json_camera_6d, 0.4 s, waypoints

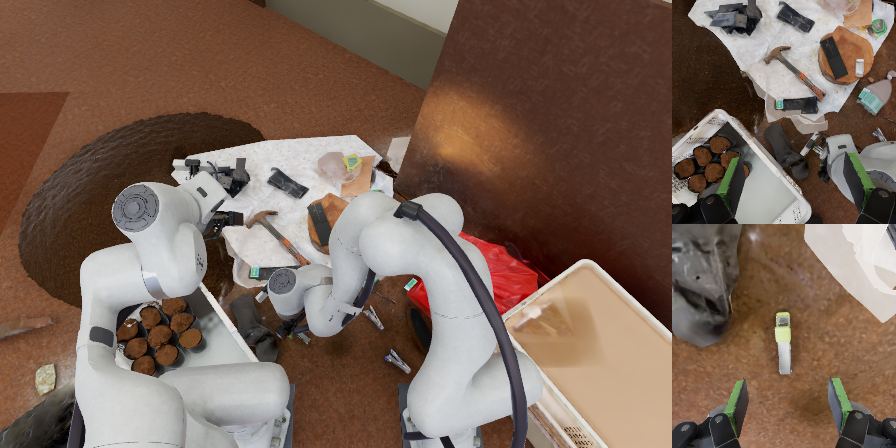R -121 316 1293, 2 51 86, 61 -68 40, 74. L -268 -7 919, 4 4 100, 100 0 -4, 88. Camera 1369, -2 -52 -86
{"right": {"position": [-0.121, 0.316, 1.293], "rotation": [-0.790, -0.518, 0.329, 0.613, -0.684, 0.395], "gripper": 0.074}, "left": {"position": [-0.268, -0.007, 0.919], "rotation": [-0.001, -0.999, 0.039, 0.999, -0.002, -0.037], "gripper": 0.088}}

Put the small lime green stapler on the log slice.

{"right": {"position": [-0.124, 0.333, 1.317], "rotation": [-0.794, -0.509, 0.332, 0.607, -0.682, 0.408], "gripper": 0.074}, "left": {"position": [-0.268, -0.007, 0.919], "rotation": [-0.001, -0.999, 0.039, 0.999, -0.002, -0.037], "gripper": 0.088}}
